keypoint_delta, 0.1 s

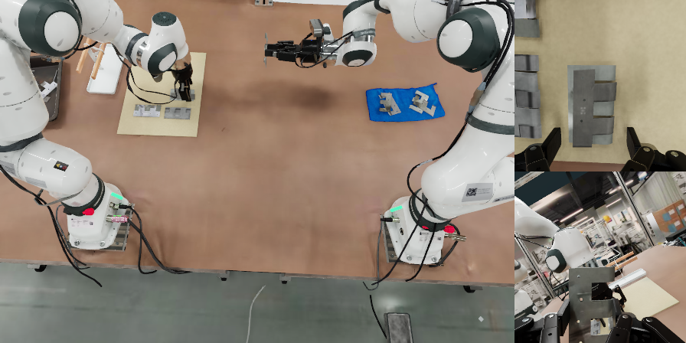R 50 851 789, -100 0 3, 2 48 88, 51. L -249 1046 757, 3 100 0, -1 0 100, 77. Camera 1067, 2 93 37, 100 -2 0

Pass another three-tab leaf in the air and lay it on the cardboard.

R485501501500509517499490483 L497479499502500496502500505
